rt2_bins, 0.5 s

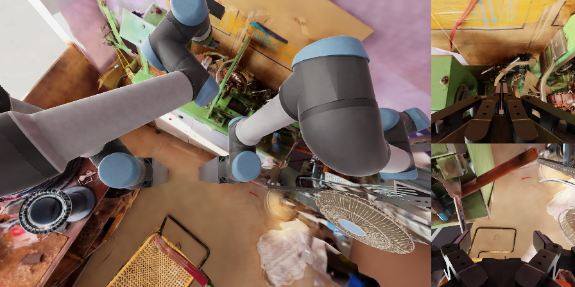R 54 -667 201, -24 20 -95, -64 -77 0, 85. L 475 -65 301, 48 -26 -84, -49 -87 0, 1. Camera -33 26 828, 20 -21 -96, -4 -98 20

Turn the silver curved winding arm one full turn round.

0 128 128 128 128 128 128 1 66 173 83 96 73 133 255
